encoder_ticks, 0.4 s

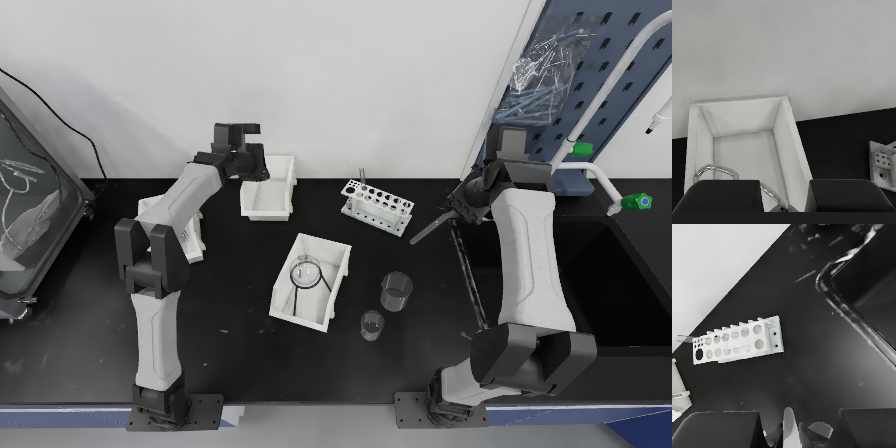R joints -10 86 99 -66 -3 35, 343 -317 275, 60 -4 -80, -56 -74 -38, 12. L joints -12 127 119 -29 9 -6, 579 139 173, 75 -31 -59, -26 -95 17, 5. Camera -112 -64 812, 62 0 -78, -1 -100 0
1934,3024,3170,1296,2010,2442,12,1910,3492,3405,1723,2149,1979,5

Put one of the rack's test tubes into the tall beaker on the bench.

1954,2955,3096,1235,2000,2390,0,1922,3622,3492,1727,2202,1985,0
